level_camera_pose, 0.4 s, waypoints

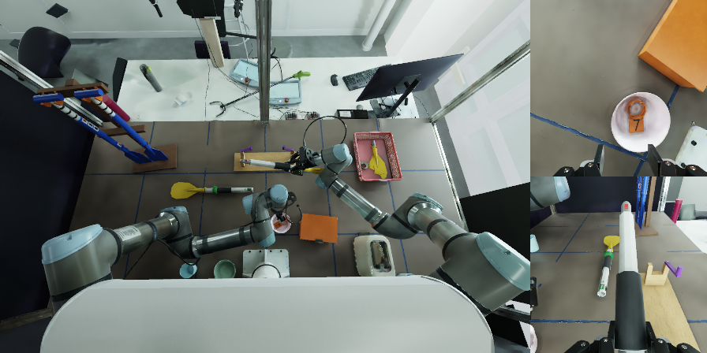R 114 1053 405, -78 63 0, 1 1 100, 37. L 56 1143 162, 1 99 -14, 45 -13 -89, 57. Camera 1276, -1 95 32, 100 1 0
R528763351422563500501501600037 L514786290501599486545487411057

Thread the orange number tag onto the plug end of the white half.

R529764351422562500501501600000 L524798285499599484546486412056
